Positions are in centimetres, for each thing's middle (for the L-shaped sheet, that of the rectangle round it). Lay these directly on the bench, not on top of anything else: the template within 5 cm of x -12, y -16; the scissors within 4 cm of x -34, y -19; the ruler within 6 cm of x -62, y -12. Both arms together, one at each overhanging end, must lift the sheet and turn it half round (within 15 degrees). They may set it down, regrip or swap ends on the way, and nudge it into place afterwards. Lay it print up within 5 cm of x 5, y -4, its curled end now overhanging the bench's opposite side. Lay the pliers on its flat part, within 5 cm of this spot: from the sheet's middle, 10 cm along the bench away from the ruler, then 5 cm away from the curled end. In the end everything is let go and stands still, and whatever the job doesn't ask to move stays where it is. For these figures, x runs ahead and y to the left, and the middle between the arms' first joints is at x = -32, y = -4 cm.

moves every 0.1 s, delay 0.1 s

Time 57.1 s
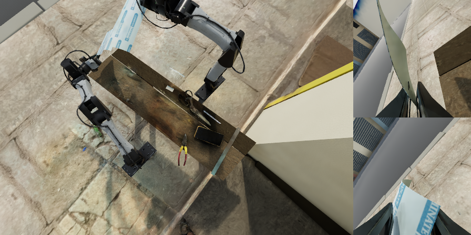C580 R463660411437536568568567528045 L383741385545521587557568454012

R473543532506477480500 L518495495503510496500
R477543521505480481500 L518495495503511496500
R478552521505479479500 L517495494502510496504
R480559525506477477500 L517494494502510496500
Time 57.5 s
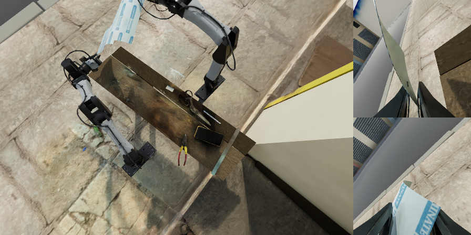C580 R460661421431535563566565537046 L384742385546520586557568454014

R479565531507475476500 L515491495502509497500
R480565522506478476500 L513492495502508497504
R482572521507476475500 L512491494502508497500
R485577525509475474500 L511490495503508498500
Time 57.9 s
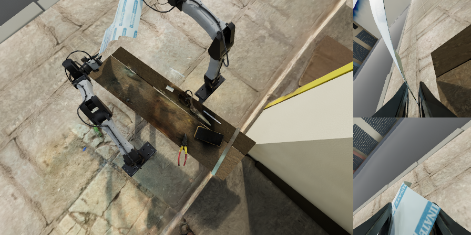C580 R458664430424534556562564546047 L386743385548520585557567452016

R485576519508478474500 L509489495502506498500
R486573510508481474507 L508490496502506498504
R487577514510480472500 L508490496502506498500
R487575512511481473500 L508489496502506498500
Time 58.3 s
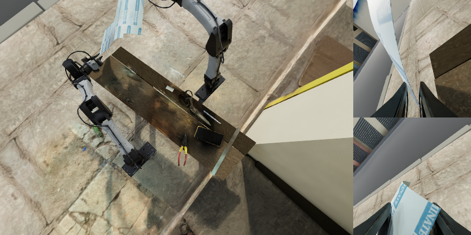C580 R457666435420533550558563551049 L386743384549519585556568452018

R487575510510483473500 L507489497502505498500
R489572504510485473500 L506489497502505498500
R489571503510486473500 L506489497502504498500
R488570503511486474500 L506489497502504498500
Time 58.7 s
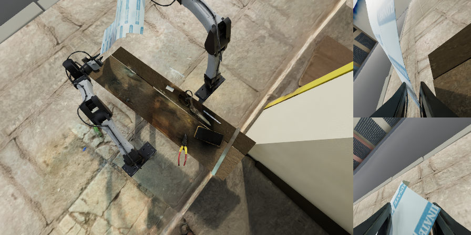C580 R457667437418533547556563553049 L387743384550519584555568452018

R489581513513481473500 L505490497502504498500
R489582513513482473500 L506490497502504498500
R489582511512483472500 L505490497502504498500
R489578505512486472500 L505491497501504498500
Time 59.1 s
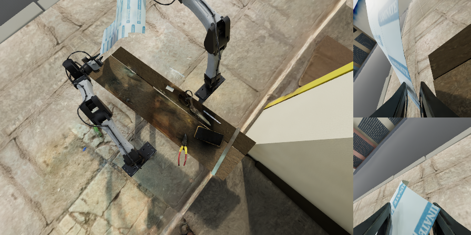C580 R457669440416531544553563557050 L387743384550519584555568452018

R489575504512487472500 L506491497501504497500
R489576504512487472500 L505491497501504498500
R489576504512487472500 L505492497501504498500
R489577504512488472500 L505492497501504498500
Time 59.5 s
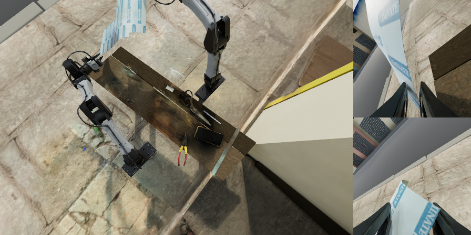C580 R457668440415531543552563557050 L387742384550519584555568452018

R489576504512488472500 L505492497501504498500
R489577504512488472500 L505492497501503498500
R489577504512488472500 L505492497501503498500
R489577504512488472500 L505493497501503498500
R489577504512488472500 L505493498501503498500
R489577504512488472500 L505493498501503498500
R500500500500500500500 L504493498501503499500
L504494498501503499500
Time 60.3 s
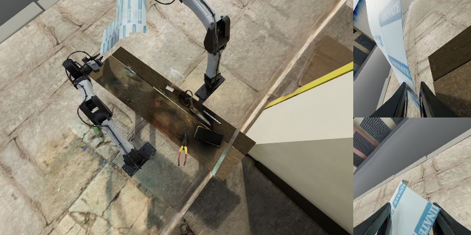C580 R457668440415531543552563558050 L387742384552518584556567451018

R499506499 L503494498
R496511498501498496500 L501502499
R493518498500497495500 L499510500
R492521499500497494500 L499514501
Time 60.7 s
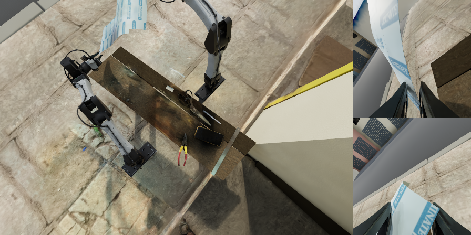C580 R459664440415528545551565556049 L388737383554516582554568451018

R492521498500497494500 L498514501
R496522495500498495500 L498513501
R501523491500500495500 L498513501
R508526486499502496500 L498513501
R512526481499504496500 L498512501
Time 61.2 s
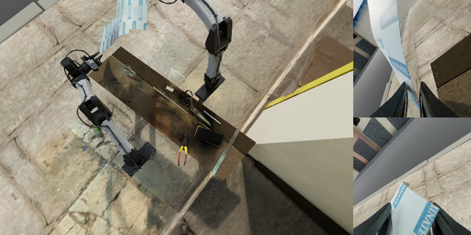C580 R462665438416526548552565555049 L389737383555516582553570452018

R516528478498506497500 L498512501498498499500
R517530475498507497500 L498512502497498498500
R519531473498507497500 L497512502496497497500
R519531472498507497500 L497512502496497497500
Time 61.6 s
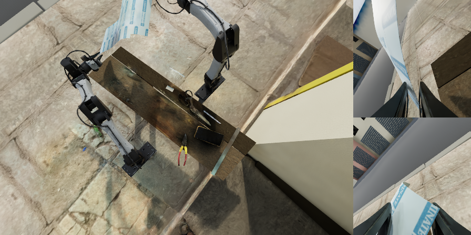C580 R468668432420524555555567550049 L389737383556515582551571452016

R519530471498507498500 L497510502496497497500
R518530470498507498500 L495507501496496497500
R518530469497507498500 L495506501496496497504
R518530469497507498500 L494505500496496497500
